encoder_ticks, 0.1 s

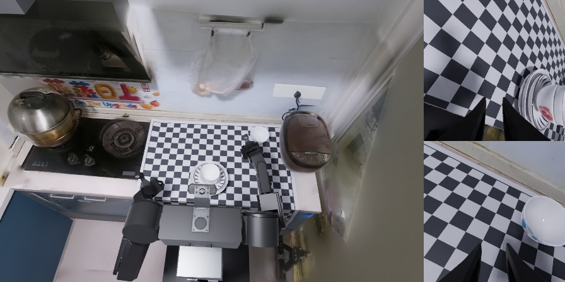R joints -19 18 10 -91 -13 16 54, 538 -202 121, 75 20 -63, 40 -89 20, 28. L joints -19 -18 3 135 49 47 -61, 275 251 124, 65 -24 -72, 40 -69 60, 19. Camera -192 -45 1345, 52 3 -85, 6 -100 0
1831,2251,2167,1012,1898,2225,2666,28,1827,1838,2078,3588,2601,2581,1354,19

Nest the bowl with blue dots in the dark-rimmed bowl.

1767,2252,2158,1148,1920,2214,2599,29,1827,1838,2078,3588,2601,2581,1354,20
